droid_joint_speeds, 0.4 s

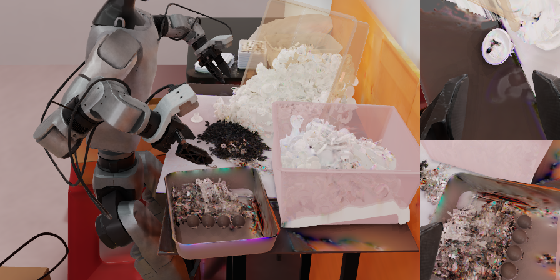R joints 28 -38 -71 -46 35 69 68, 160 -280 172, 74 33 -58, 37 -93 -6, 82. L joints 18 67 24 16 -30 18 -60, 219 369 41, 60 -31 -74, -45 -90 1, 43. Camera 189 -1215 698, -1 88 -48, 100 1 0

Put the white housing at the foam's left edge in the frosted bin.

[0.00, 0.00, 0.00, 0.00, 0.00, 0.00, 0.00, 0.00, 0.03, -0.02, 0.02, -0.03, 0.01, -0.01, 0.02, 0.47]
